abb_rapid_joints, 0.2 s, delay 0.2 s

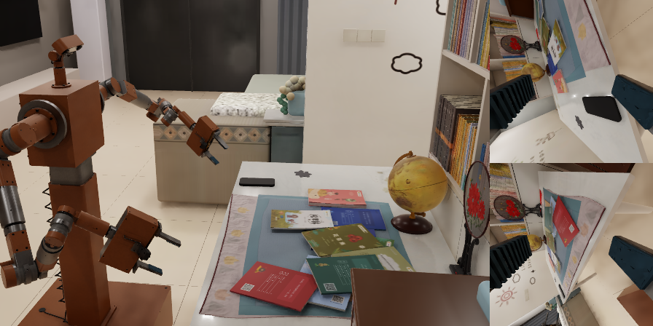R joints 116 -62 -52 -99 53 97 52, 516 -539 161, 79 29 -54, -51 -18 -84, 88. L joints -116 -32 150 -136 -6 50 36, 518 305 166, 73 -42 -54, -47 27 -84, 88. Torso joints 65. Base. Head 0 52. Camera 879 -1723 877, -12 93 -34, 99 13 0
T_ROB_R: MoveAbsJ [116.0,-62.3,-52.0,-98.5,53.3,96.7,51.7], vmax, fine, tool0;
T_ROB_R: g_MoveTo 88.0;
T_ROB_L: MoveAbsJ [-115.8,-31.7,149.9,-135.7,-6.5,49.6,36.0], vmax, fine, tool0;
T_ROB_L: g_MoveTo 88.0;
Set_torso [65.1];
Set_base [0.0,0.0,0.0];
Set_head [0.0,52.0];

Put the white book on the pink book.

Set_base [19.7,-0.2,0.0];
Set_head [0.0,51.9];
